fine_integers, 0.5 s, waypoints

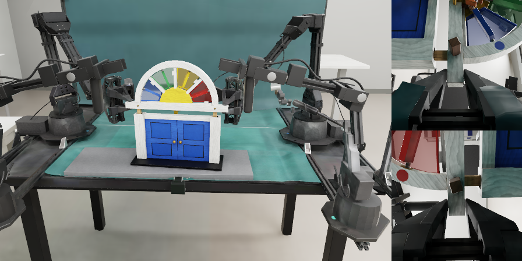R -242 -139 187, -94 33 0, 0 0 -100, 19. L -217 162 187, -64 -77 0, 0 0 100, 19. Camera -1175 -92 477, 93 4 -36, 5 -100 0
-24200,-13872,18737,-13476,-9538,9567,1879,-21650,16229,18733,14971,-5418,-5417,1861

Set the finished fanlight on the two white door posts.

-23954,-14154,16984,-13503,-9525,9480,616,-21357,16310,16973,15107,-5393,-5327,564
